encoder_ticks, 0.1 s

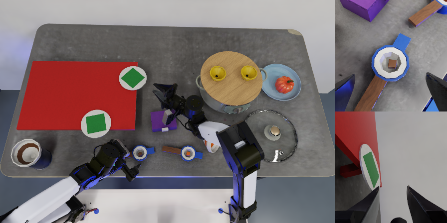R joints 28 117 56 61 -25 -75, 445 13 156, 61 80 -4, 24 -14 96, 32. L joints -43 59 24 -13 3 6, 196 107 70, 41 -49 -77, -76 -65 1, 87. Camera -1 -3 993, 38 -3 -92, -1 -100 3
2368,3380,2686,2745,1763,1193,32,1560,2721,2319,1897,2087,2112,87

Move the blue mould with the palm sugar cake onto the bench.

2357,3419,2721,2754,1713,1143,32,1560,2721,2318,1897,2088,2113,88
